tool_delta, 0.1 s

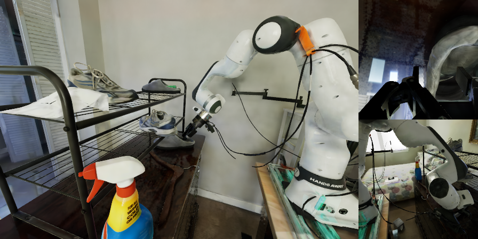R 47 357 827, -64 77 -5, 8 0 -100, 55. Camera 405, 1 28 96, 100 -4 0

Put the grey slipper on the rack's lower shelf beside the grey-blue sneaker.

R500500500500500500496
